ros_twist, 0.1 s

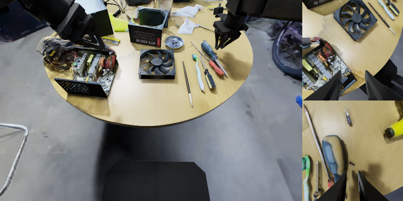R 683 -252 41, 1 1 -100, 26 -96 -1, 20. L 522 169 178, 17 -45 -88, -68 -69 23, 39. Base. Camera 219 25 407, 50 0 -87, 0 -100 0

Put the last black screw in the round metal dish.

right_twist: {linear: {x: 0.000, y: 0.000, z: 0.000}, angular: {x: 0.00, y: 0.00, z: 0.00}}
right_gripper: {position: 0.021}
left_twist: {linear: {x: 0.000, y: 0.000, z: 0.000}, angular: {x: 0.00, y: 0.00, z: 0.00}}
left_gripper: {position: 0.040}
cmd_vel: {linear: {x: 0.000, y: 0.000}, angular: {z: 0.00}}
